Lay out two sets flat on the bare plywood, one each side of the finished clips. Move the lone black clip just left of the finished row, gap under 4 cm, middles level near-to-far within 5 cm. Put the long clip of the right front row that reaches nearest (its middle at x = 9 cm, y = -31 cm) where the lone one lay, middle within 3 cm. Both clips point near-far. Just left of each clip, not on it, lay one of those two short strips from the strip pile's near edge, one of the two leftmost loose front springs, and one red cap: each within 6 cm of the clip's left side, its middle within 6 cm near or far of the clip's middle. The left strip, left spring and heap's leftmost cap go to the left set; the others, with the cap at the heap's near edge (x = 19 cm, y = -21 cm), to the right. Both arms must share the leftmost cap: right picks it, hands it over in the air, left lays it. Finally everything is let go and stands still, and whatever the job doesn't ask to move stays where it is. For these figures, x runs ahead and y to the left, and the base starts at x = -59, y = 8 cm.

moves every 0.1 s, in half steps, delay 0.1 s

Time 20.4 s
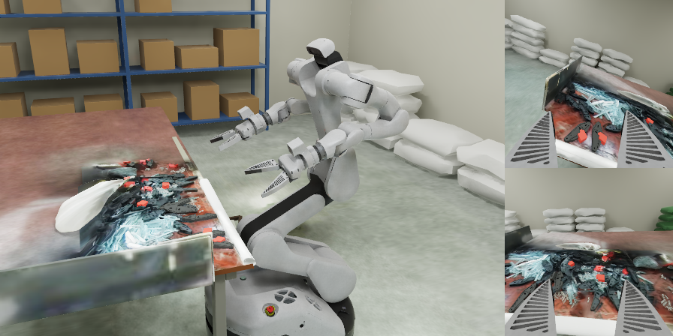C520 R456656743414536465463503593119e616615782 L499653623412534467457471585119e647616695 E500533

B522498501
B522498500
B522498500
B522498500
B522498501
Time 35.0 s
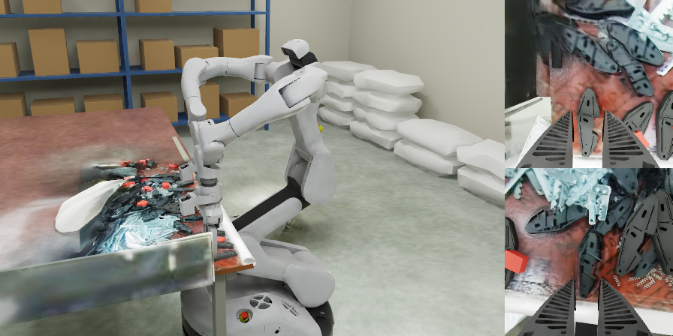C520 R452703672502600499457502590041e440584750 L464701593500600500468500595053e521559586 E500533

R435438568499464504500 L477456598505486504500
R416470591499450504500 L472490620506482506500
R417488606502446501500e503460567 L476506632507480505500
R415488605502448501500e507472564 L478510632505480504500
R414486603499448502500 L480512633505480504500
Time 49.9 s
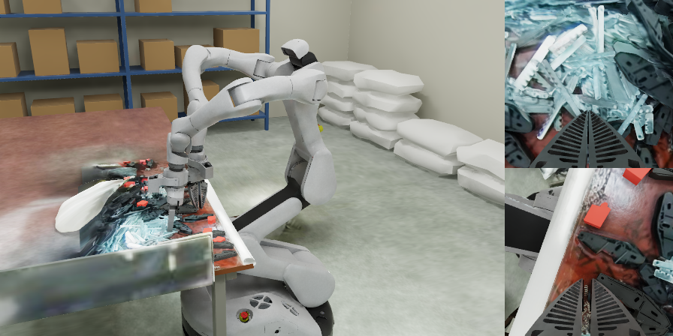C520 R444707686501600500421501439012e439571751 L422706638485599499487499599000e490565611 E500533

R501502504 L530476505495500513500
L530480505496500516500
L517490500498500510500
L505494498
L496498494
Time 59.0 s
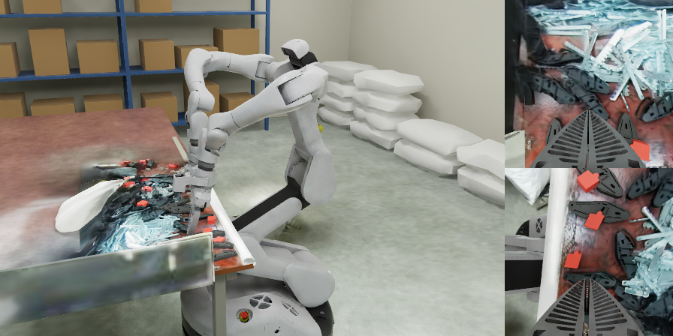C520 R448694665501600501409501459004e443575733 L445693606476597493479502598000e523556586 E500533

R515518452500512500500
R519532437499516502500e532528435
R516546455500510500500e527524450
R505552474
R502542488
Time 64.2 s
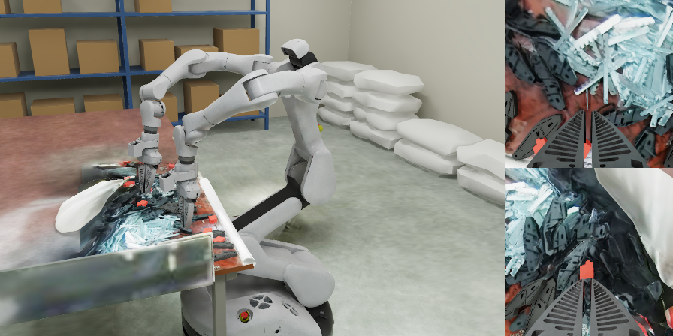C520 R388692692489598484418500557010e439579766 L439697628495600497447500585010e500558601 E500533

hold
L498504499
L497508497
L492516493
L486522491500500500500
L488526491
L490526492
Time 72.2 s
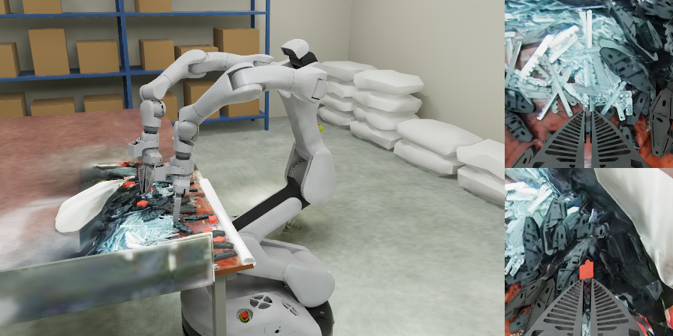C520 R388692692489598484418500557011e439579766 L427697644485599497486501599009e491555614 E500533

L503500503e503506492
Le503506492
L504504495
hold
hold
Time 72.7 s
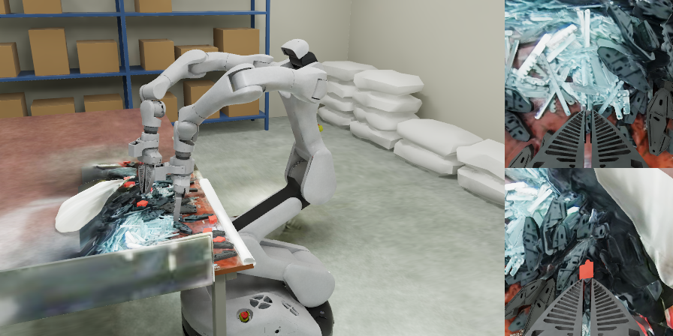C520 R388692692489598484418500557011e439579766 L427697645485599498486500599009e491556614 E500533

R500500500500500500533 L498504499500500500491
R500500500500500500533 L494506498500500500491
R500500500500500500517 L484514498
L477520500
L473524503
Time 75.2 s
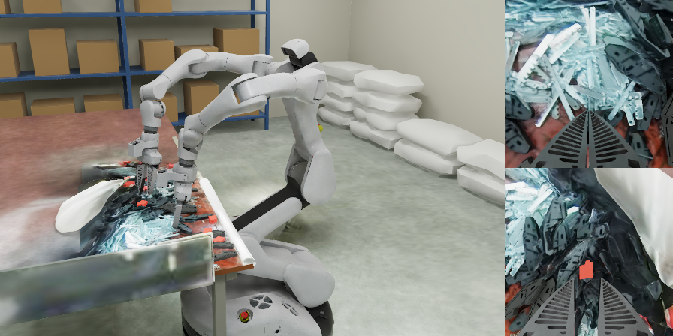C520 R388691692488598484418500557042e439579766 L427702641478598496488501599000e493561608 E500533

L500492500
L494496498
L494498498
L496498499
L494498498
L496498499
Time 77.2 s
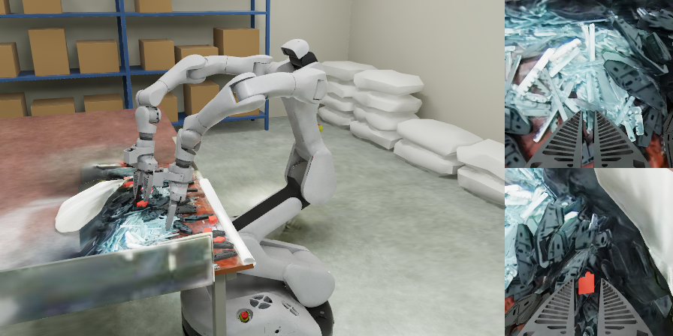C520 R385697687489598483418501557042e439583758 L420703641474596495487502599018e492562610 E500533

R504524501 L506520502
R504522501 L504516499
R504516501 L504512499
R504514501 L504512499
R504510501 L506510500
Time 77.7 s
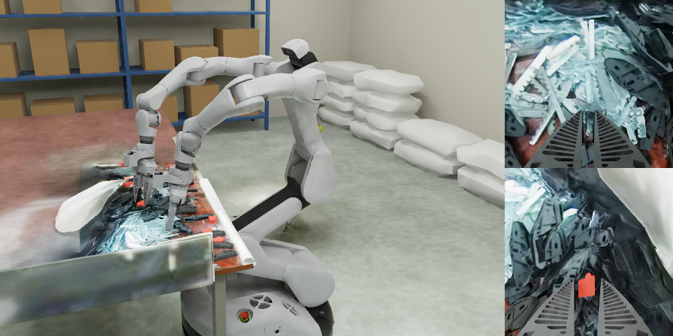C520 R385700687489598483418501557042e439585757 L420705641474597495487501599018e491563611 E500533

R504510501 L506510500
R504508501 L508510501
R504508501 L508510501
R502508501 L508510501
R502508501 L508510501
R502506501 L508510501
L508510501
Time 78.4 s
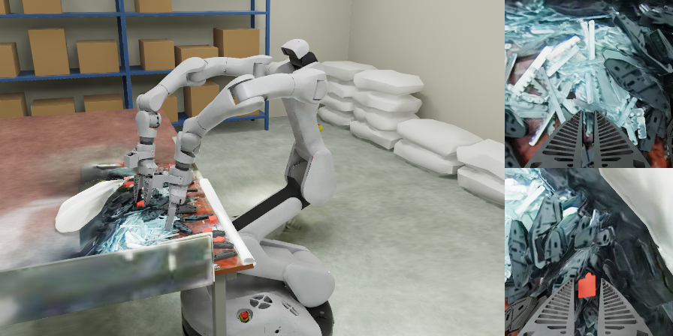C520 R385701687490598483418501557042e439586757 L419705641474597495487501599018e491563611 E500533

L508510501
L508510501
L508510501
L508510501
L508510501
L508510501
L508510501
L506502500
L504494499
L510496502
L515500505
L517508506
L514514503
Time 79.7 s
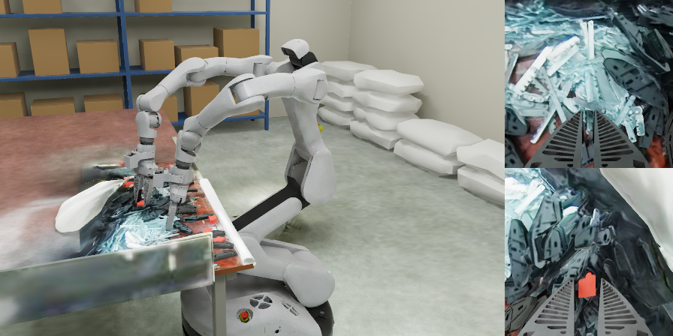C520 R385702687490598483418501557042e439586757 L420704641474597496488501599018e491563610 E500533

L512516502
L510516502
L506510500
L506508500
L504506501
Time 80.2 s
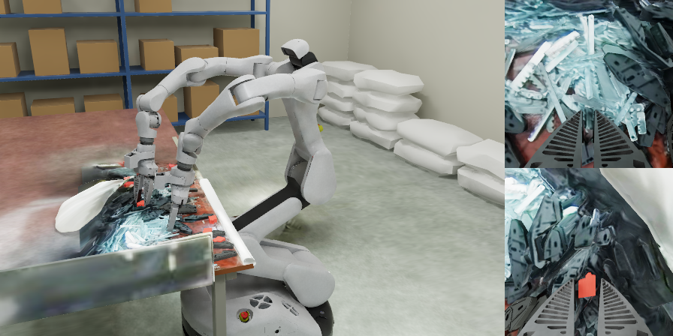C520 R385702687490598484418501557042e439586757 L421706642475597496487501599018e491563610 E500533

L504506501
L504504501
L504504499
L503504499
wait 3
R500500500500502500495 L502500501503500499495
R500500500500502500495 L502500501503500499495
R501500498500500500494 L501500498500500500494
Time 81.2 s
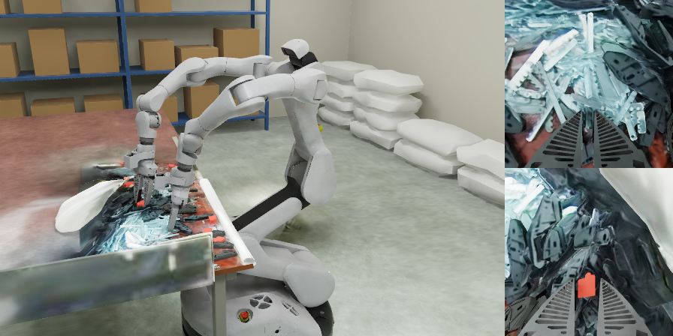C520 R385702687490598484418501557039e439586757 L422706642475597496487501599015e491564610 E500533

R501500498500500500494 L500500500500500500495
R501500498500500500494 L500500500500500500495
R500500500500500500494 L500500500500500500495
R500500500501500498494 L500500500500500500507
R500500500500500500494
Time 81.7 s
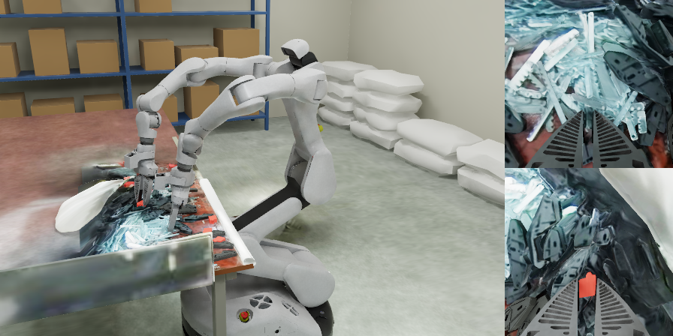C520 R385702687490598484418501558029e439586757 L422706642475597496487501599014e491564610 E500533

R502500501500500500495
R502500501500500500495
R500500500500500500507
hold
hold
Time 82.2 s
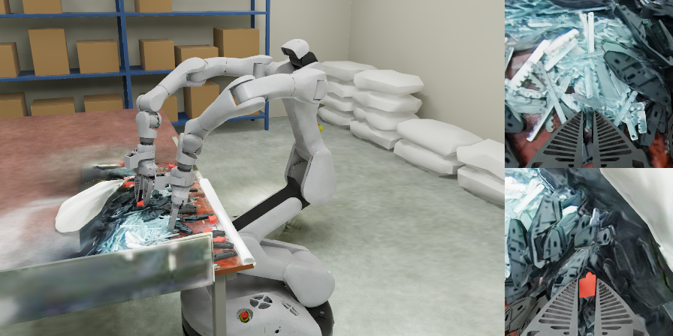C520 R385702687490598484418501557028e439586757 L422706642475597496487501599014e492563610 E500533

hold
R500496500 L500490500
R500492500 L500478500
R500482500 L508454507500498500500
R498474499 L516436514
R496464499 L544452537502490501500
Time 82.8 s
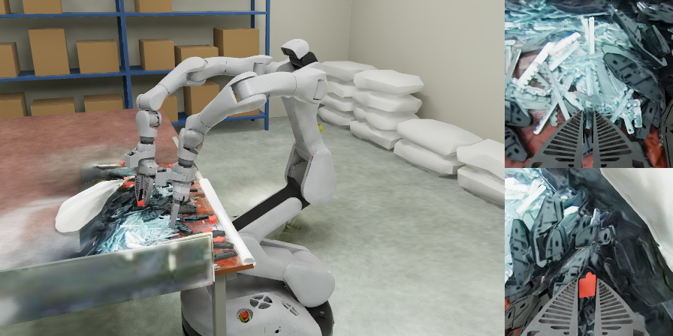C520 R386700687490598484418501557028e439584757 L424699642476597495487501599014e493560608 E500533

R498456499 L573474557502484501500
R503448492 L579498563502486501500
R509446486 L567510554502486501500
R518452479 L548526539503490499500e482502519
R523458477 L529534526e477500528
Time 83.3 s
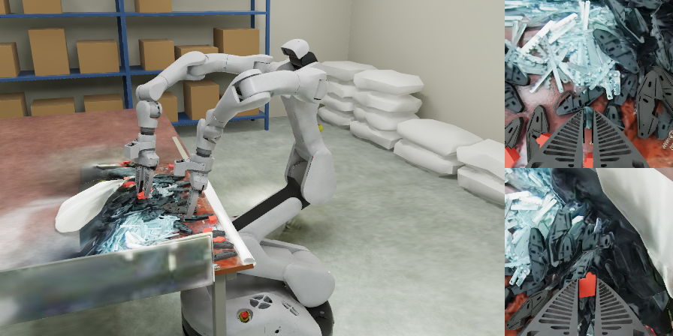C520 R388690685490598484418501558028e438580758 L439698653476597493476501597014e496558606 E500533

R522466480 L506526513
R517472483 L502524507
R510482489 L499522502
R505486491 L497518501e486498520
R502492494 L497512501e487490523
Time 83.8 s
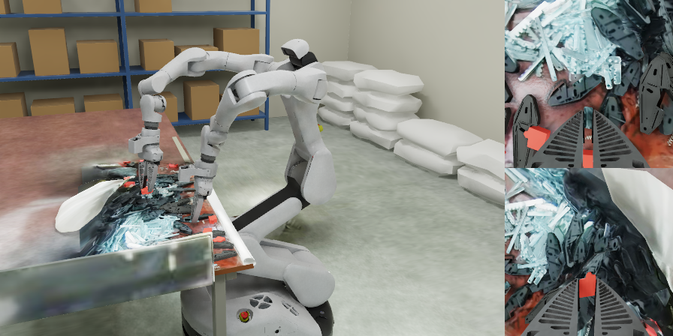C520 R393684681490598484418501558028e438576758 L442705655476597493475501597014e492560610 E500533

R501494496 L490502503
R501496498 L493502502
R499496497e499486496
R498496499e501486496
R498492495
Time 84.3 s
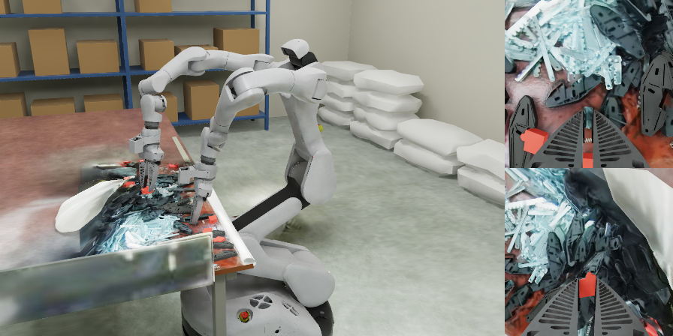C520 R393684681490598484418501558028e438575757 L442706655476597493476501597014e491559613 E500533

R501498496
hold
hold
hold
hold
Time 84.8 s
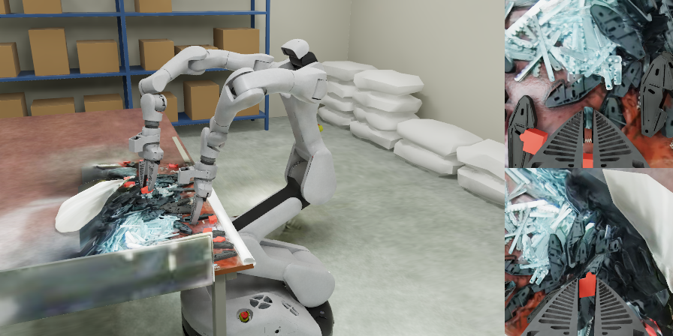C520 R393683680490598484418501557028e438574757 L442706656476597493475500597014e491559613 E500533

hold
L500500500500498500514
L500500500500498500507
hold
hold
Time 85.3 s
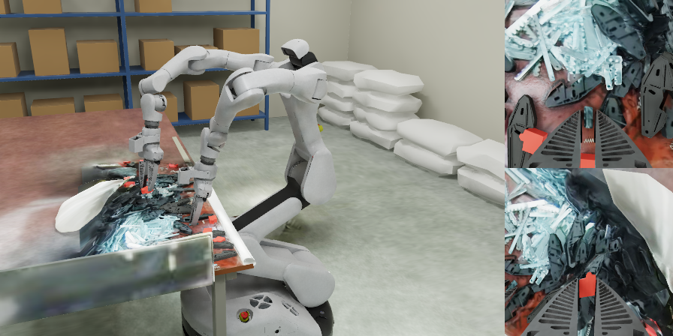C520 R393683681490598484418501557028e438574757 L441706656476597493474500597022e491559613 E500533

hold
hold
L500480500
L500462500
L481458470503496492500
L467464439505490485500
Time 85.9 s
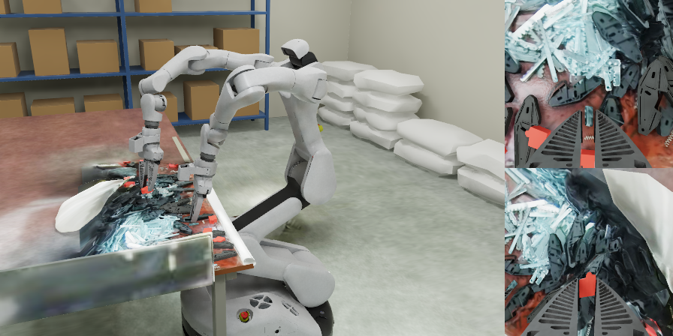C520 R393683681490598484418501557028e438574757 L441702654477597493473501596021e492557612 E500533

L452476423505486485500
L453490425505486485500
L459500436507488486500
L469506446507490486500e491536497
L481518465503494491500e491542495
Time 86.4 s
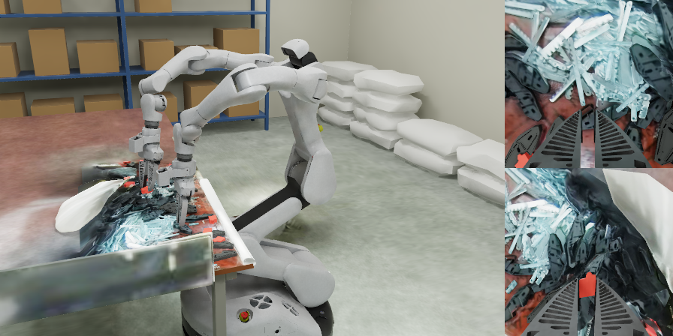C520 R393683681490598484418501557028e438574757 L431698637491600497463500593021e493556611 E500533

L498536476502496494500
L502536488
L501530498
L502524501
L501520498
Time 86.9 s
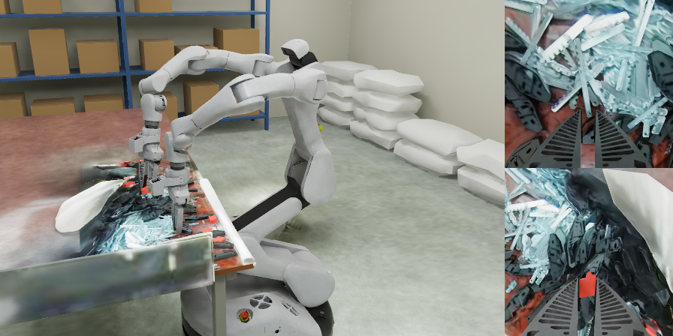C520 R393683681490598484418501557028e438574757 L429704634495600498460499592021e491563610 E500533

L499514496
L499512496e501518492
L496506499e500518494
L499506502
L494502511
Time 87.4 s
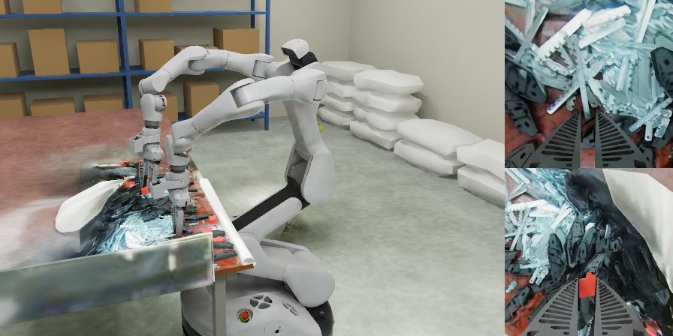C520 R393683681490598484418501557028e438574757 L429707634495600498460499592021e491566611 E500533

L489500517
L488500521
L489500517
L493500512
L495500509
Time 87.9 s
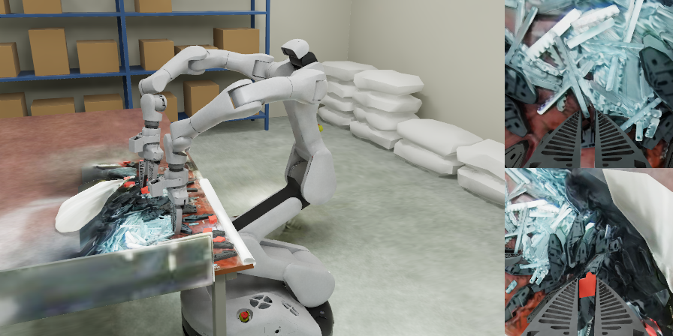C520 R393683681490598484418501557028e438574757 L427707639495600498461500592021e489567612 E500533

L497488501
L499478497e509496488
L499460496e513486483
L505452493
L501456496
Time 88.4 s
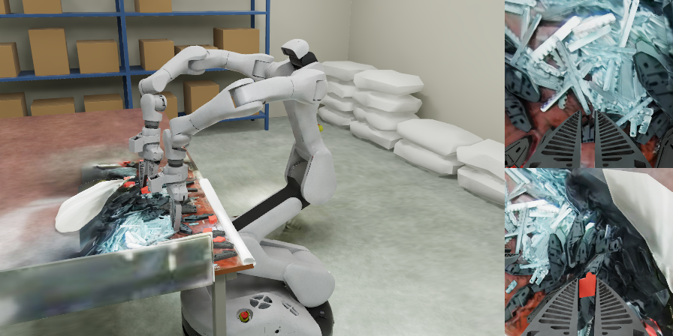C520 R393683681490598484418501557028e438574757 L427702638495600498460500592021e490565611 E500533

L498470499
L502486501
L502494501
hold
hold
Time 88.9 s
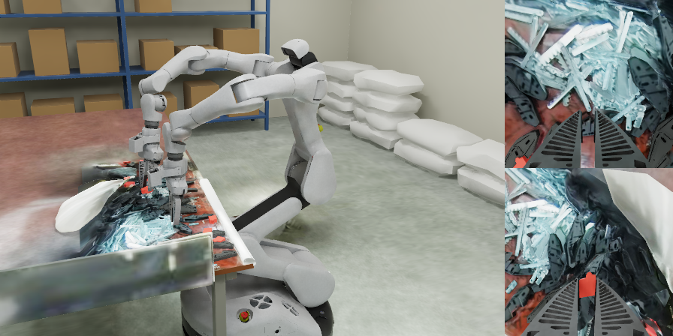C520 R393683681490598484418501557028e438574757 L427697638494600498460500592021e492562610 E500533

hold
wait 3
R504498495499504497500 L499494502501508503500
R510498489498506495500 L499488502502516507500
R518496481496510494500 L497476501503534514500
R527496472493514491500 L497468501504548518500
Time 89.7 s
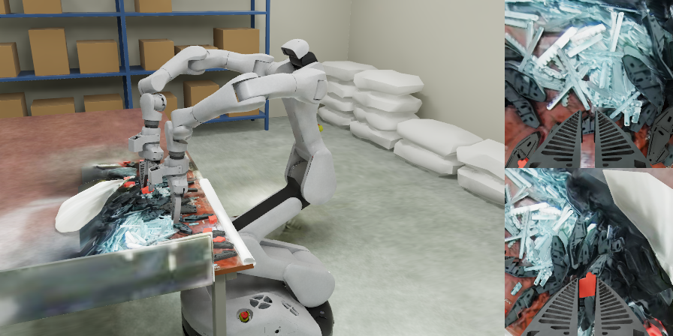C520 R394682679492598482420504560028e438574757 L427695639491600500469497595021e494560608 E500533

R537494456490518486500 L500462500503552520500
R544496450487522483500 L502462501504554523500
R546494444487524483500 L503460503504554523500
R547494447488524481500 L503458503505552521500
R548494445488524481500 L501458503507554522500
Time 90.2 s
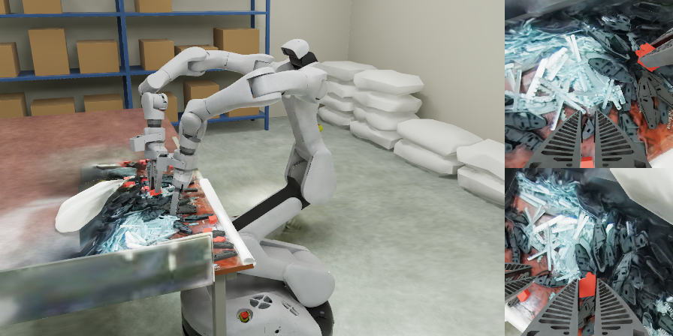C520 R405680666501596473435521573028e438576756 L427685640474596512519493598021e506554597 E500533

R548494445487526483500 L501460503507554522500
R546496451488522485500e500530517 L503462503505552521500
R540498459490520486500e501536515 L501460503504552523500e561516463
R535506474493516485500 L499464504505548521500e554520469
R529504479493512489500 L505476504507542515500
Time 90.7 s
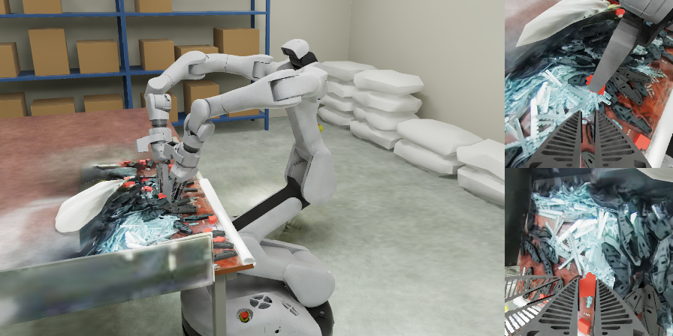C520 R416677653508592462455538581028e438580758 L426674641466589531564498576021e520554588 E500533

R519502483496508494500 L502480505506530513500
R514502490498506495500e502528505 L500486500503518510500
R510502497e501526503 L498494499501508504500
R508514507
R502510507
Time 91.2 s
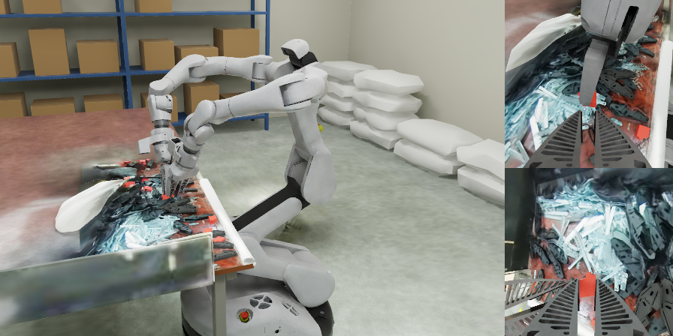C520 R419676649510590458461543582028e439584760 L427671642466585540578502563021e526556586 E500533

R501506504
R501506504
R501506504
R501504504
hold
hold
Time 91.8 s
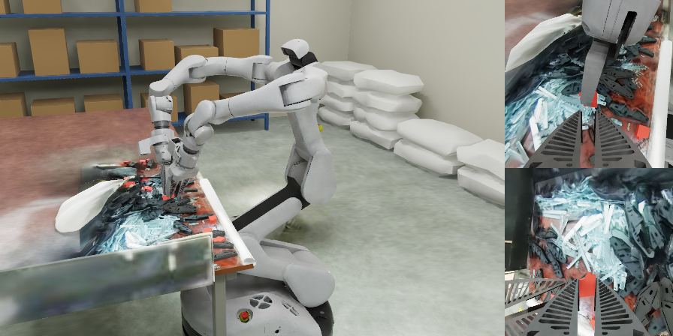C520 R420677650510590458462543582028e439584760 L427671642466585540578502562021e526556586 E500533

hold
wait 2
L497502503500500500538
L493504508500500500538
L487510519500500500521
L480514527
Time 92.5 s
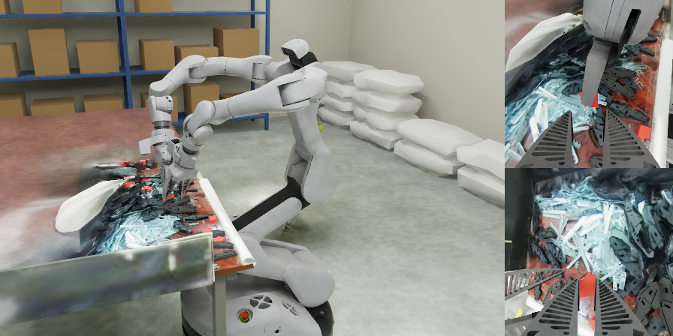C520 R420677650510590458461542582028e439584760 L426672643466585540578502562056e524556586 E500533

L476516532
L475518533501502498500
L478516530
L484512526
L489508517
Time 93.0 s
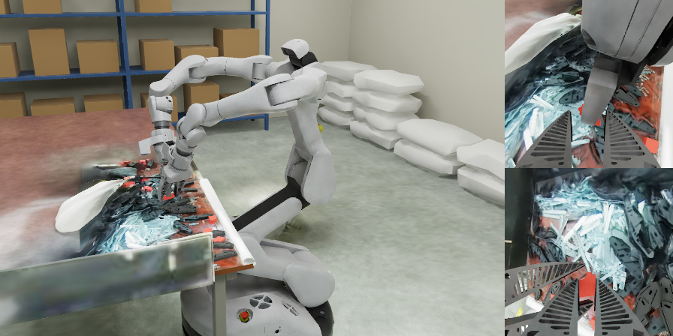C520 R420677650510590458461542582028e439584760 L420676649467585540579502561058e516557590 E500533

L491504512
L495502509
L498500506
L499498504
L499498504
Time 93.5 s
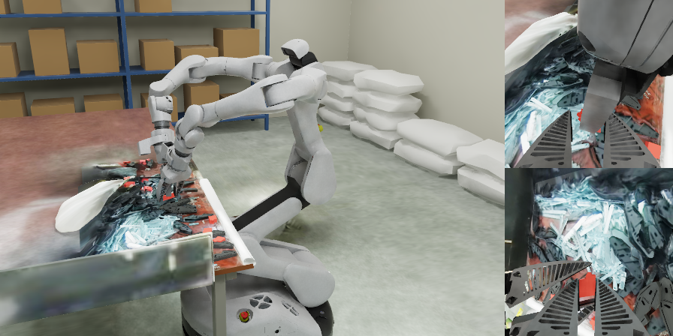C520 R420677650510590458461542582028e439584760 L419677651467585540579502561058e514558591 E500533

L499498504
L499498504
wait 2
L499498502502500501495
L500500500500500500495
L500500500500500500494
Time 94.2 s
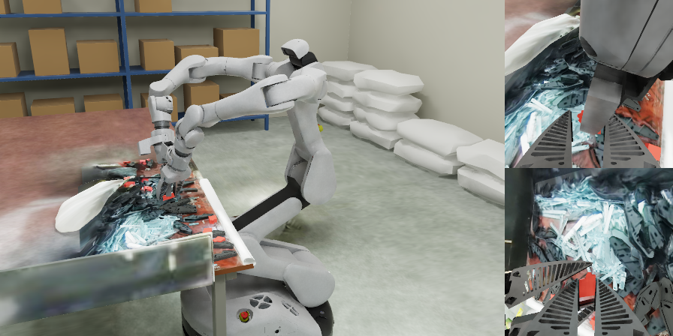C520 R420677650510590458461542582028e439584760 L419676651466585541579502562053e514558591 E500533

L502500501500500500494
L502500501500500500494
L501500498500500500494
L501502498500500500494
L501502498500500500494
